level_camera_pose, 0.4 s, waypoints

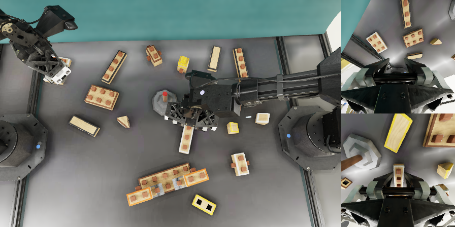R 69 690 178, 0 100 -1, 97 0 -23, 31. L -314 558 292, 0 100 2, 78 1 -63, 50. Camera 704, 1 96 29, 100 -1 0
R517672295500600499597500477031 L422640323500600502578501437050

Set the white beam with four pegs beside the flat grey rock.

R518673294500600499597500478050 L421640323500600502578501437050
